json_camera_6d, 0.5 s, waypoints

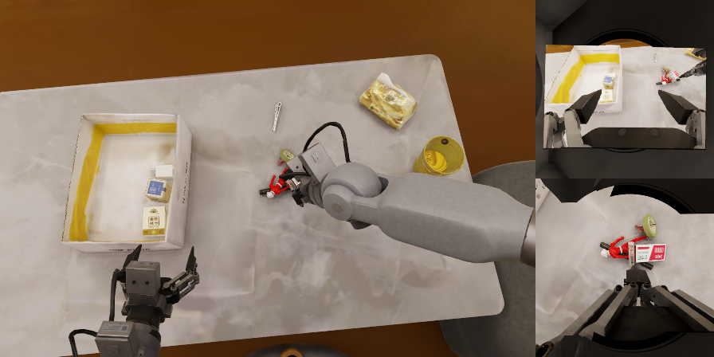R 73 21 921, -22 0 98, 82 -55 18, 0. L -189 128 720, 4 -61 79, 100 4 -2, 98. Camera 955, 0 -29 -96
{"right": {"position": [0.073, 0.021, 0.921], "rotation": [-0.536, -0.836, -0.118, 0.817, -0.549, 0.180], "gripper": 0.000}, "left": {"position": [-0.189, 0.128, 0.720], "rotation": [0.019, -0.791, -0.611, 0.999, 0.037, -0.017], "gripper": 0.098}}

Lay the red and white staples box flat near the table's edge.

{"right": {"position": [0.082, 0.007, 0.922], "rotation": [-0.236, -0.972, -0.017, 0.948, -0.234, 0.217], "gripper": 0.041}, "left": {"position": [-0.189, 0.128, 0.720], "rotation": [0.019, -0.791, -0.611, 0.999, 0.037, -0.017], "gripper": 0.098}}
